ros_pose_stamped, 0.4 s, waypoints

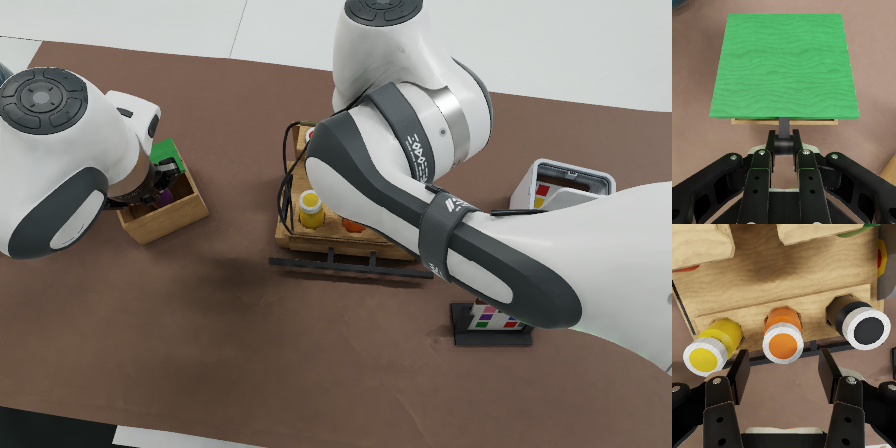R 516 22 175, 0 0 -100, -15 -99 0, 58. L 479 363 154, 22 17 -96, 60 -80 -1, 19. Camera 181 24 777, 42 4 -91, 13 -99 1
right_pose: {position: {x: 0.5163, y: 0.0219, z: 0.1754}, orientation: {x: 0.997, y: -0.077, z: -0.001, w: 0.000}}
right_gripper: {position: 0.0585}
left_pose: {position: {x: 0.4793, y: 0.3626, z: 0.1536}, orientation: {x: -0.940, y: -0.311, z: -0.134, w: 0.049}}
left_gripper: {position: 0.0188}

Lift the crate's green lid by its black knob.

right_pose: {position: {x: 0.5163, y: 0.0224, z: 0.1755}, orientation: {x: 0.997, y: -0.076, z: -0.001, w: 0.000}}
right_gripper: {position: 0.0594}
left_pose: {position: {x: 0.5526, y: 0.4150, z: 0.2423}, orientation: {x: -0.943, y: -0.307, z: -0.122, w: 0.040}}
left_gripper: {position: 0.0000}
